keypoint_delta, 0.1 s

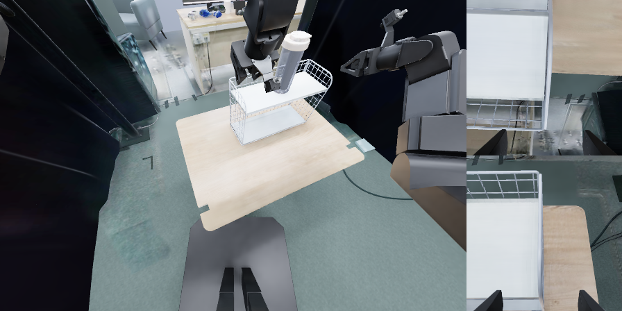R 416 243 510, -32 58 74, 92 1 39, 49. L 39 219 394, -16 91 38, -91 1 -42, 50. Base. Camera 544, 0 86 50, 100 0 0

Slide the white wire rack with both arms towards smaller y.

R500494497497500498505499502 L502492498496499500504499503 B500500500
